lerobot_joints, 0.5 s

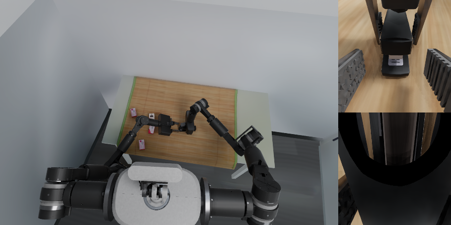R joints -43 81 38 -68 43 93 -53, 526 -148 19, -1 7 -100, 100 8 0, 46. L joints -104 -110 117 -76 -41 65 63, 522 -75 44, 8 -87 -49, -100 -10 1, 52. Camera -83 -45 1383, 47 2 -88, 5 -100 0
{"right_j1.pos": -42.5, "right_j2.pos": 81.3, "right_j3.pos": 37.7, "right_j4.pos": -67.6, "right_j5.pos": 43.5, "right_j6.pos": 92.8, "right_j7.pos": -53.0, "right_grip.pos": 57, "left_j1.pos": -103.8, "left_j2.pos": -110.4, "left_j3.pos": 116.5, "left_j4.pos": -76.1, "left_j5.pos": -41.0, "left_j6.pos": 64.6, "left_j7.pos": 63.4, "left_grip.pos": 65}

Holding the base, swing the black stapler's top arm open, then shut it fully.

{"right_j1.pos": -42.0, "right_j2.pos": 82.0, "right_j3.pos": 38.7, "right_j4.pos": -68.1, "right_j5.pos": 44.6, "right_j6.pos": 93.3, "right_j7.pos": -52.6, "right_grip.pos": 48, "left_j1.pos": -106.8, "left_j2.pos": -107.2, "left_j3.pos": 124.0, "left_j4.pos": -69.0, "left_j5.pos": -46.5, "left_j6.pos": 55.9, "left_j7.pos": 62.5, "left_grip.pos": 53}
